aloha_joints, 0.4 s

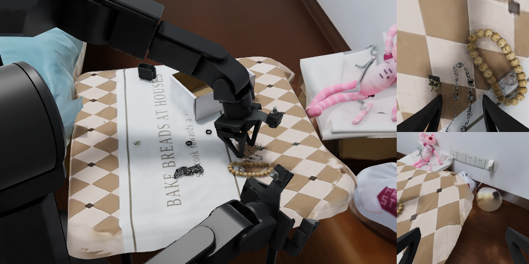R joints 5 11 -6 -104 -11 3 32, 436 -280 70, 92 0 -39, 0 -100 1, 99. L joints 68 -2 -100 44 71 -26 -49, 527 -60 17, 6 -27 -96, -96 -28 1, 48. Camera -76 -633 764, 48 59 -65, 77 -63 0
[1.195, -0.030, -1.748, 0.776, 1.246, -0.449, -0.862, 0.48, 0.090, 0.187, -0.097, -1.817, -0.198, 0.053, 0.566, 0.99]

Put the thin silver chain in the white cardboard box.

[1.181, -0.030, -1.761, 0.766, 1.236, -0.455, -0.857, 0.03, 0.090, 0.187, -0.097, -1.817, -0.198, 0.053, 0.566, 0.99]
